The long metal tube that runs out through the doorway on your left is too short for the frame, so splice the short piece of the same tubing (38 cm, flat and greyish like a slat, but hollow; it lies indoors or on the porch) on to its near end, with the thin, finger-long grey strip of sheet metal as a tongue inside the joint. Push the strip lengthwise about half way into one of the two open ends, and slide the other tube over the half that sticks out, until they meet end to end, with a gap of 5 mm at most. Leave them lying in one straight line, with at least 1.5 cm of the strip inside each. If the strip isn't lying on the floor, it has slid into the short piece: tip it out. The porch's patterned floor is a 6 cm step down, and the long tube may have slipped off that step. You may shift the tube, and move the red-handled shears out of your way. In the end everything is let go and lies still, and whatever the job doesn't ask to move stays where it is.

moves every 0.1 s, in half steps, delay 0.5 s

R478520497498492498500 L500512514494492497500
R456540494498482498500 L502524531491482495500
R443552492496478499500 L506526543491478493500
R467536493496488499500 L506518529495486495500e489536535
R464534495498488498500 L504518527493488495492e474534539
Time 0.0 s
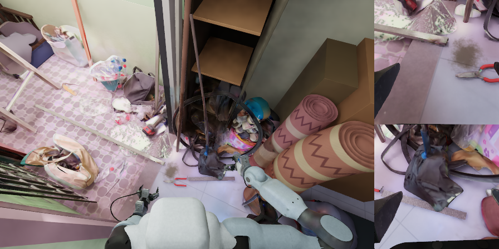C560 R581799351484584551595499531102e640699246 L449832321512557581599497487101e426758177

R458542494499482496500 L506526531488486496492
R441552488494480499500 L508526542489480494494
R465536493496488499500 L508516529495486495500e501534538
R464534497498488500500 L506518527495486495500e486532542
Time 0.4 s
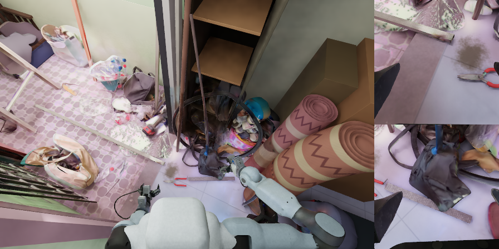C560 R572807350479586548591498542102e640709249 L449836327504562579600493500101e431765182

R458542496499482496500 L504526531490484497500
R443552488494480497500 L510528542489482494500
R467534493496486497500 L506518529493488495500e504530545
R468534496498486498500 L504518529493486495492e493528548
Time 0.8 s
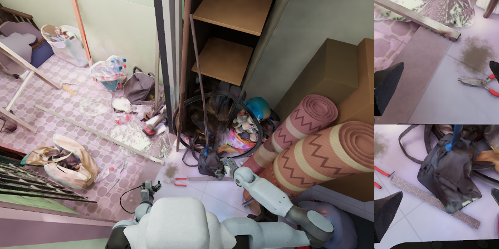C560 R564815349476587544585497553102e639721253 L450841332498567574599490512094e433774190

R458542496499482496500 L500524532490482497492
R443554488494480497500 L510528542491480495494
R466534495496486497500 L504520527492488497500e506524547
R468534496498486498495 L502520527493488495495e493522553
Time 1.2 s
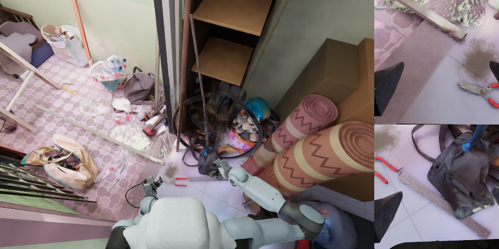C560 R556822348473588540579496562102e637726259 L450846337492572569597489523094e437780198

R460542496499482496495 L499524534490484497500
R445554488495480495500e473522561 L506528541489480494500
R468536496497486495500 L504518529493486495500e503518553
R468534496498486498500 L500520526492486497500e488516555
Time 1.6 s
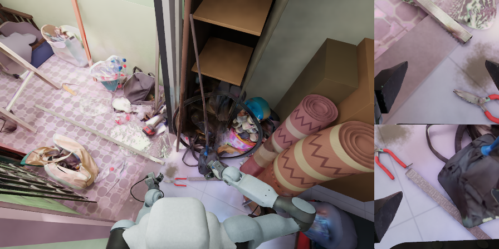C560 R547830347470589535571496571102e635731267 L451850343487577563593487535086e441786208

R460542496498482498500 L498526532490484499500
R445552490496480497500e465516564 L510528542489480494500
R468536496496488497500e474498553 L504520529493486495500e500510555
R472536498499486496500 L502520527493486495492e484508558
